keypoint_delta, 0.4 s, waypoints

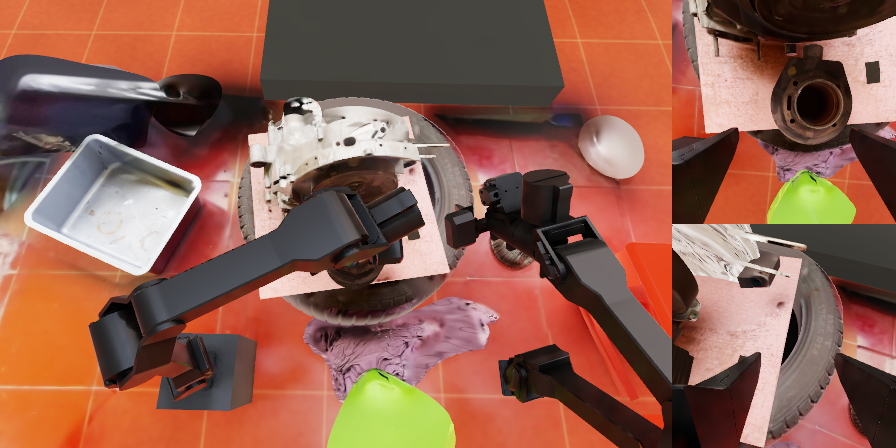R 263 644 292, -24 70 67, 95 2 33, 58. L 7 602 190, 0 96 28, 100 -2 8, 86. Camera 1007, 1 93 36, 100 -1 0

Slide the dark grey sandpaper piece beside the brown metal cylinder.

R460577492481506463459506489 L415493497545489453555499559
